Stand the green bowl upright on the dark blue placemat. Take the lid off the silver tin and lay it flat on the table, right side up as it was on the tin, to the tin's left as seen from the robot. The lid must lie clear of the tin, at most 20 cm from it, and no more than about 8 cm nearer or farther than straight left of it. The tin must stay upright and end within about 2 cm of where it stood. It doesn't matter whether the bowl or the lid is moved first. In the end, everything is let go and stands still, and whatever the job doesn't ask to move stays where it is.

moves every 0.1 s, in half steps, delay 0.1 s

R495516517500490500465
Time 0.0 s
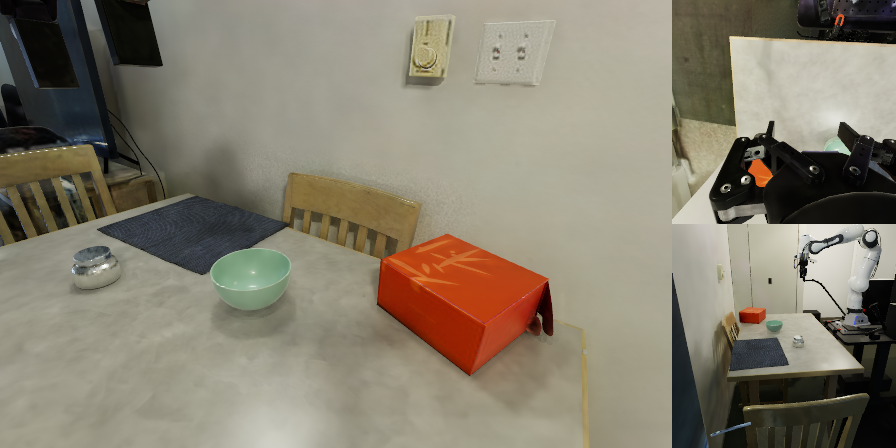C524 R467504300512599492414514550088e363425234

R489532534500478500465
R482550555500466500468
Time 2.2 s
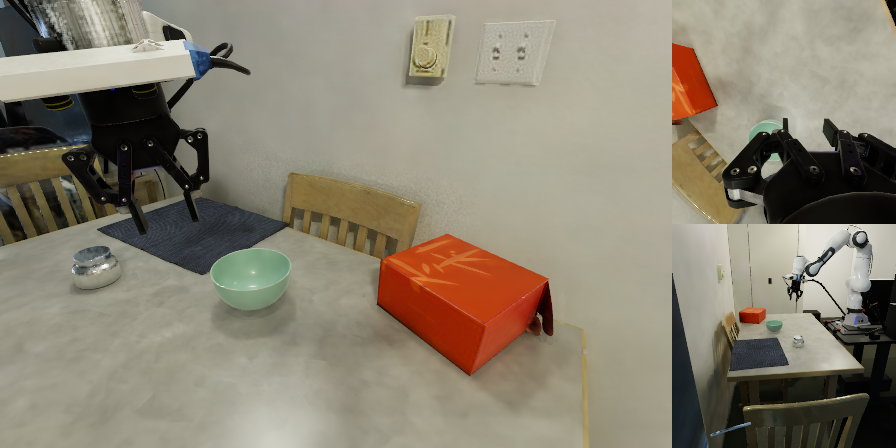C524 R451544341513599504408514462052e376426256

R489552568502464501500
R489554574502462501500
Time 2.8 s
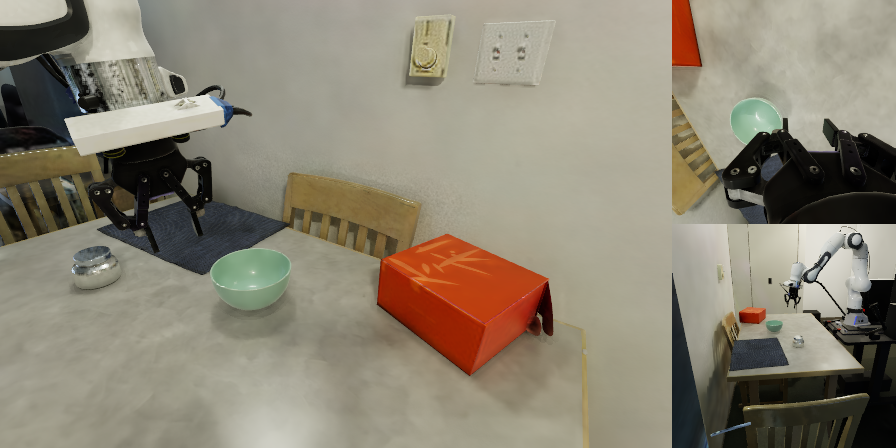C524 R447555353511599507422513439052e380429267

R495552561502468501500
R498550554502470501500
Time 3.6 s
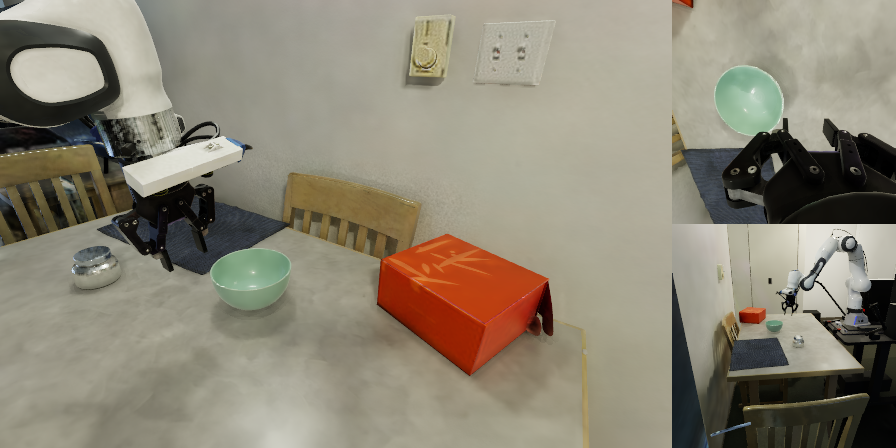C524 R443568363508599509439512421052e384435279

R510518520504490499500
R508518519504490499500
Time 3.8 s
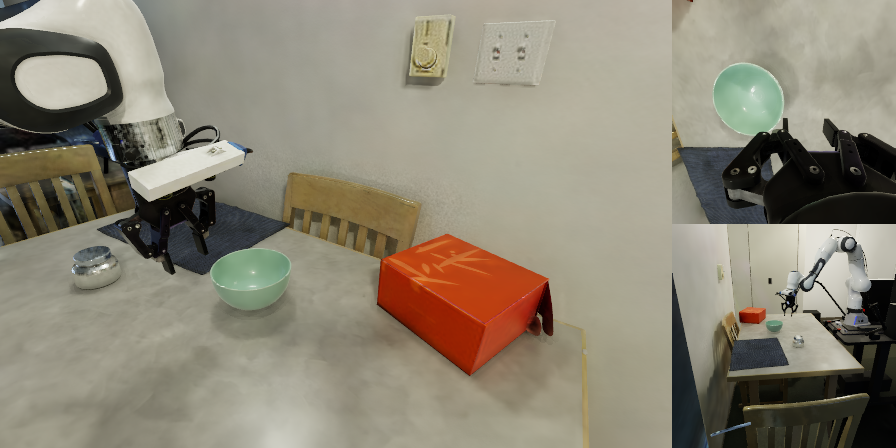C524 R443570363508599510442512420052e385435280

R507520519504490501500
R507516517504492501500
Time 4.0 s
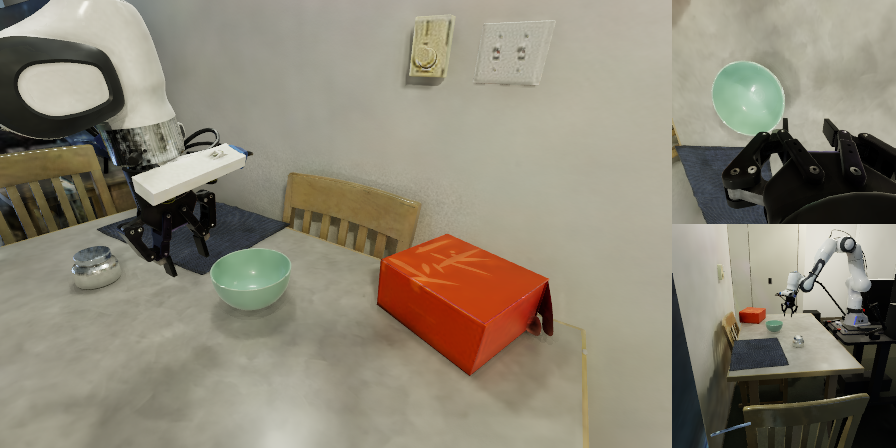C524 R443571363508599510443513418052e385436281

R510508516504494501500
R510504516
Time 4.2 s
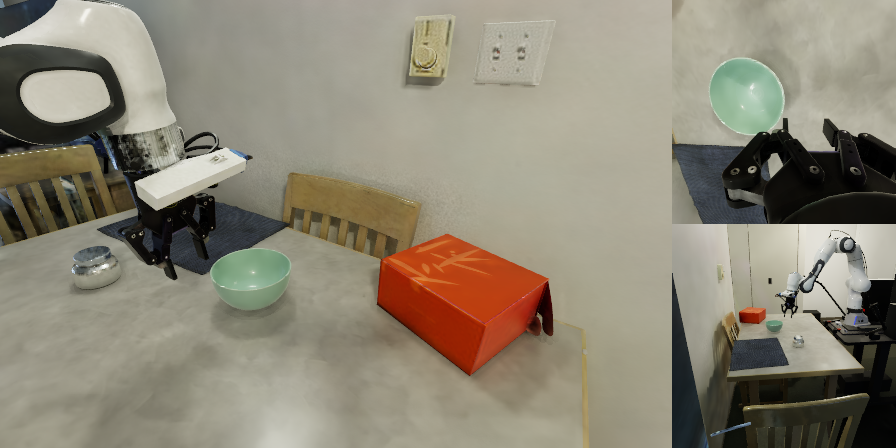C524 R443572363508599510445513417052e386436281

R510500516
R508498515
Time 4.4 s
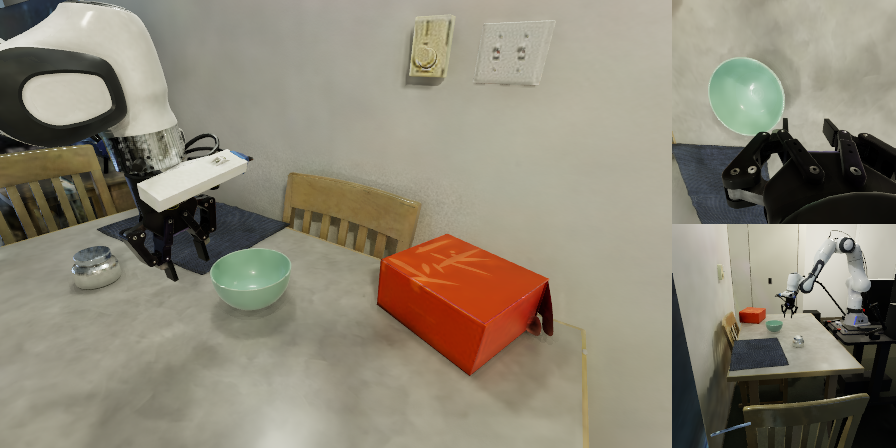C524 R443573364508599510446513417052e386436282

R508498515
R509500511
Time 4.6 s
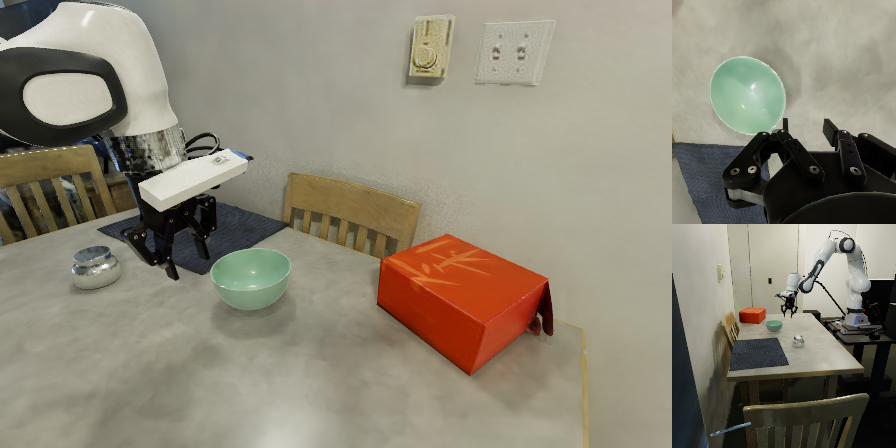C524 R443573364508599511446513417052e386437282

R506500508
R503502503
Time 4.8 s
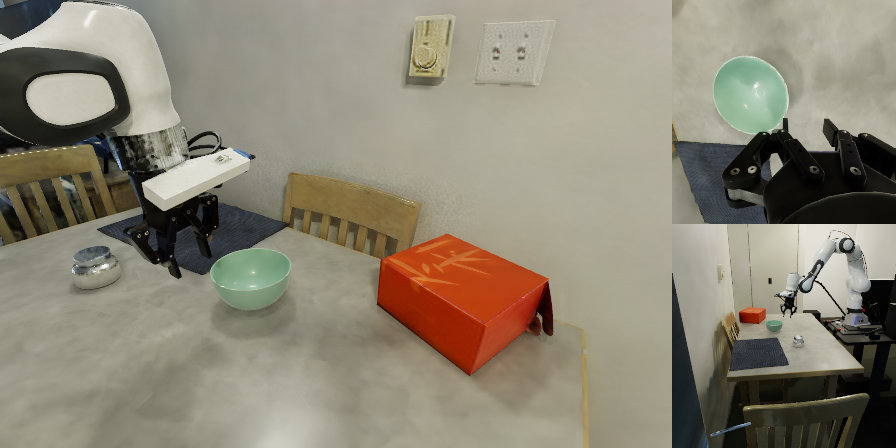C524 R444572365507599512446514417052e387437282

hold
hold
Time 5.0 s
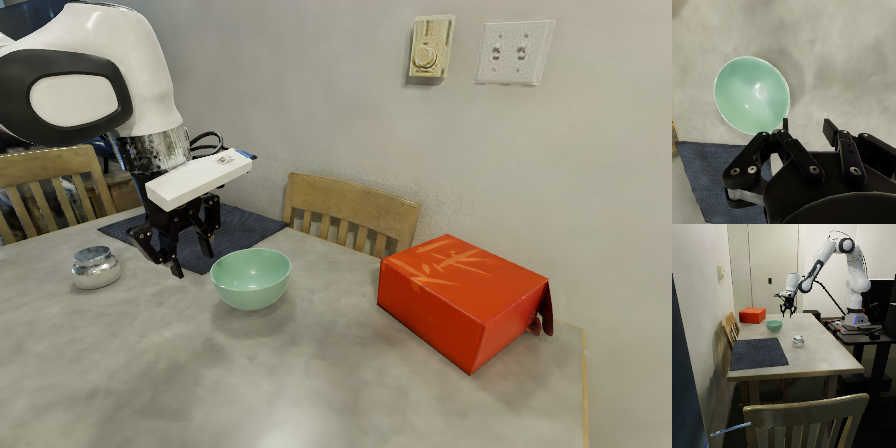C524 R444573365507599512446514417052e387437282

hold
hold
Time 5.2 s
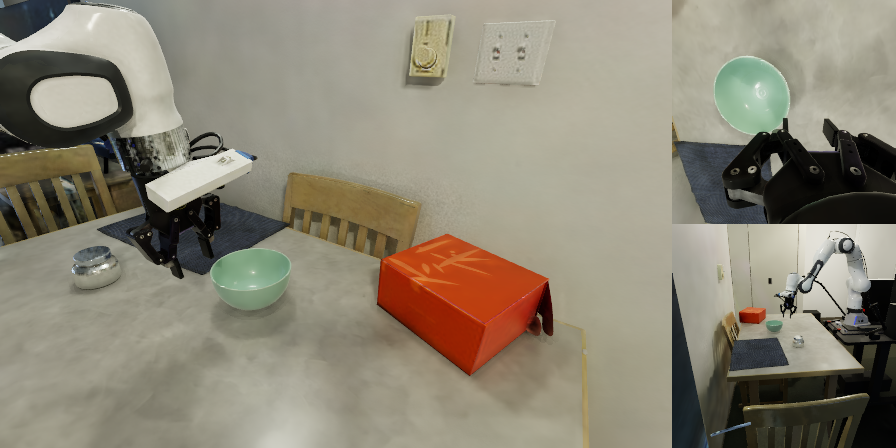C524 R444573366507599512446514417052e387437282

hold
R513510504
R527522508
R544544514
R555566520
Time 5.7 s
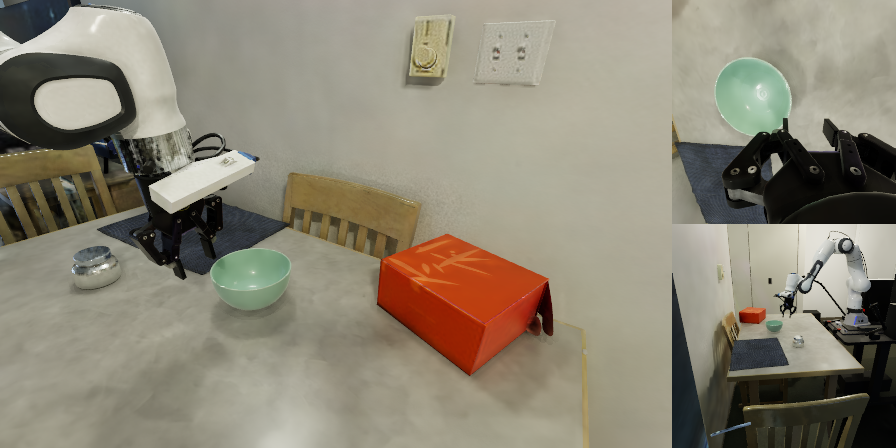C524 R446574366507599512446514417052e388438283

R546562519
R534570519
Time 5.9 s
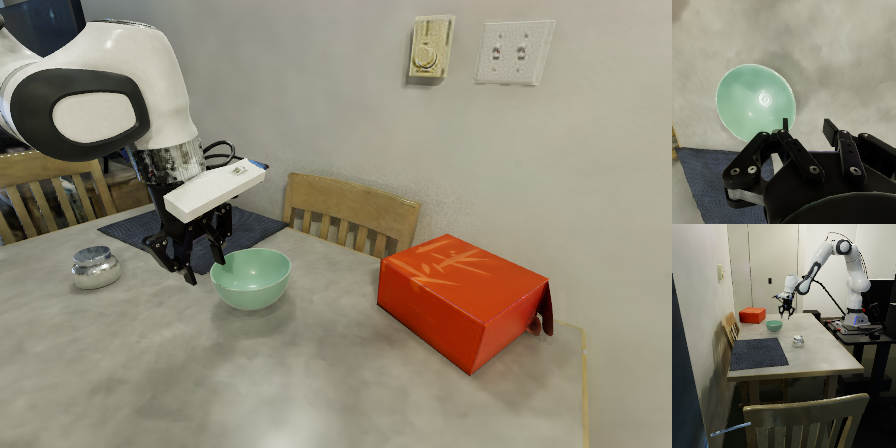C524 R450578366507599512446514417052e391441286

R521574521
R511562518
